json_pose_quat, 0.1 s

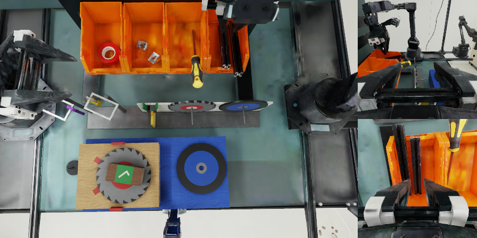R 153 -142 228, -19 0 -98, 6 100 -2, 26. L -9 185 330, -4 -100 4, -100 4 3, 61. Camera -147 -6 682, 16 -2 -99, -2 -100 2
{"right": {"position": [0.153, -0.142, 0.228], "rotation": [0.095, -0.032, -0.995, 0.005], "gripper": 0.026}, "left": {"position": [-0.009, 0.185, 0.330], "rotation": [0.527, 0.486, -0.492, 0.493], "gripper": 0.061}}

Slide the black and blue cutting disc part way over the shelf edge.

{"right": {"position": [0.096, -0.117, 0.245], "rotation": [0.073, -0.144, -0.987, 0.016], "gripper": 0.025}, "left": {"rotation": [0.527, 0.486, -0.493, 0.493]}}
